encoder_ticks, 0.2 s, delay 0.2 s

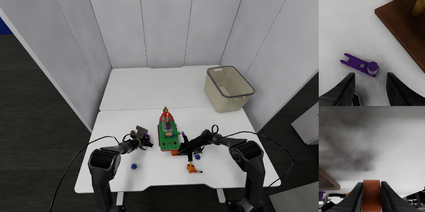R joints 18 120 -63 61 48 61, 313 -44 42, -7 69 -72, -100 -5 5, 22. L joints -12 113 -50 50 -16 -38, 424 167 44, 59 -34 -73, -50 -87 -1, 38. Camera -45 70 929, 65 0 -76, -3 -100 -3
2254,3418,1329,2744,2597,2746,22,1915,3337,1478,2619,1865,1614,38

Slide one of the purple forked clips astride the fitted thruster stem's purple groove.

2254,3418,1329,2744,2597,2746,0,1914,3386,1454,2555,1824,1684,39
